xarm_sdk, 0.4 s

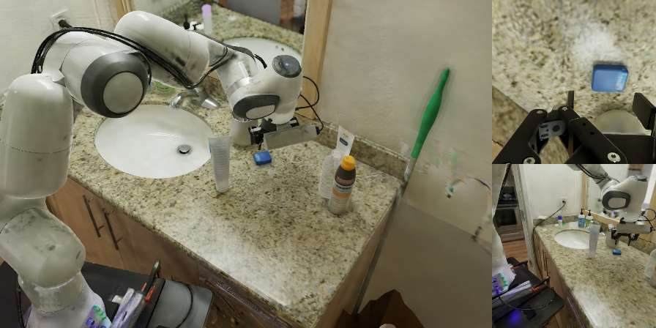R 571 -350 77, 26 12 -96, -50 87 -2, 68. Camera -371 -501 952, 69 16 -71, 23 -97 0
arm.set_servo_cartesian([571.0, -349.8, 76.7, -178.6, 16.5, -149.8])
arm.set_gripper_position(657)

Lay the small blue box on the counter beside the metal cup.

arm.set_servo_cartesian([545.2, -354.9, 116.8, -180.0, 15.2, -150.4])
arm.set_gripper_position(654)
